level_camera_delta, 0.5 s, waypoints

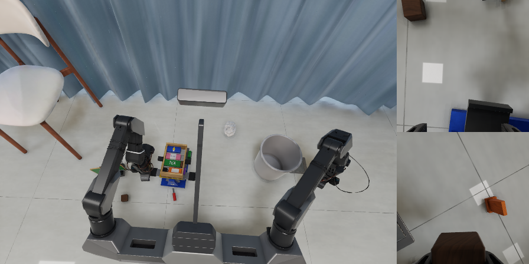R 630 1084 307, -11 99 -6, -50 -11 -86, 37. L -256 1129 360, 4 100 1, -4 -1 100, 65. Camera 1284, 2 87 49, 100 -2 0

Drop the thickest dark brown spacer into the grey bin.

R437401562499499511463 L430544449490488544501
